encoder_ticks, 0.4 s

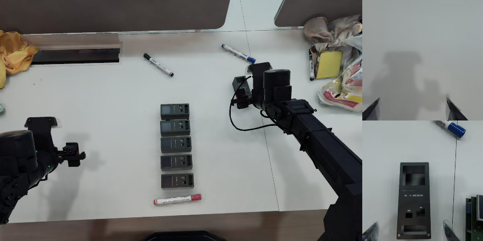R joints 7 113 82 -17 -1 -1, 523 -241 80, 64 9 -76, 14 -99 0, 57. L joints 0 72 56 -37 0 1, 337 303 143, 57 -1 -82, 0 -100 1, 60. Camera 158 -3 756, 38 -2 -93, -3 -100 1
2129,3333,2984,1858,2034,2031,57,2052,2864,2687,1627,2047,2054,60

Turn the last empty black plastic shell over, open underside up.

2128,3359,2979,1892,2032,2028,58,2053,2864,2687,1628,2046,2054,61
